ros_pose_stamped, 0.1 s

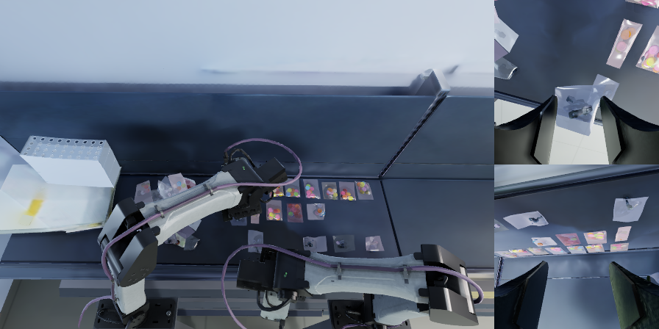R 131 -78 111, 35 -8 -93, 21 98 0, 68. L 246 46 121, 36 16 -92, 27 -96 -6, 48. Camera -83 35 898, 53 -1 -85, 1 -100 2
right_pose: {position: {x: 0.1307, y: -0.0775, z: 0.1107}, orientation: {x: 0.104, y: 0.978, z: -0.020, w: 0.179}}
right_gripper: {position: 0.0680}
left_pose: {position: {x: 0.2458, y: 0.0461, z: 0.1208}, orientation: {x: -0.971, y: -0.127, z: -0.192, w: 0.058}}
left_gripper: {position: 0.0483}

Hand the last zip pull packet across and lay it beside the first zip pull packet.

right_pose: {position: {x: 0.1419, y: -0.0304, z: 0.1115}, orientation: {x: 0.023, y: 0.976, z: -0.012, w: 0.215}}
left_pose: {position: {x: 0.2436, y: -0.0023, z: 0.1241}, orientation: {x: -0.984, y: -0.031, z: -0.176, w: 0.012}}
left_gripper: {position: 0.0454}
